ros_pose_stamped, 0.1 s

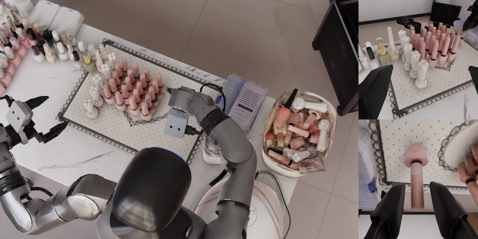R 339 66 84, 34 3 -94, -7 100 0, 27. L 166 343 160, 86 -46 -23, -47 -88 4, 82. Camera -163 -116 1320, 34 14 -93, 38 -93 0
right_pose: {position: {x: 0.3394, y: 0.0657, z: 0.0840}, orientation: {x: -0.035, y: 0.984, z: 0.007, w: 0.173}}
right_gripper: {position: 0.0267}
left_pose: {position: {x: 0.1662, y: 0.3432, z: 0.1601}, orientation: {x: 0.765, y: -0.176, z: 0.597, w: 0.165}}
left_gripper: {position: 0.0818}

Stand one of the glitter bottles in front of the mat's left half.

right_pose: {position: {x: 0.3394, y: 0.0651, z: 0.0894}, orientation: {x: -0.033, y: 0.984, z: 0.007, w: 0.177}}
right_gripper: {position: 0.0277}
left_pose: {position: {x: 0.1662, y: 0.3432, z: 0.1602}, orientation: {x: 0.765, y: -0.176, z: 0.597, w: 0.165}}
